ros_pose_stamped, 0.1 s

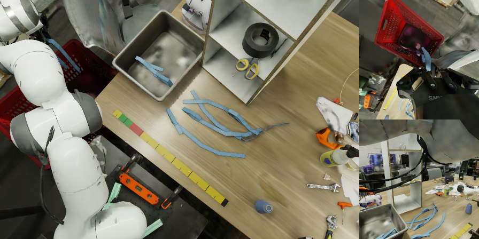R 343 684 301, -1 -1 -100, 86 51 -1, 19. Camera 224 -94 1320, 19 15 -97, 64 -77 1
pose: {position: {x: 0.3426, y: 0.6841, z: 0.3009}, orientation: {x: -0.497, y: -0.868, z: 0.004, w: 0.001}}
gripper: {position: 0.0194}

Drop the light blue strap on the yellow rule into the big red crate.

gripper: {position: 0.0328}
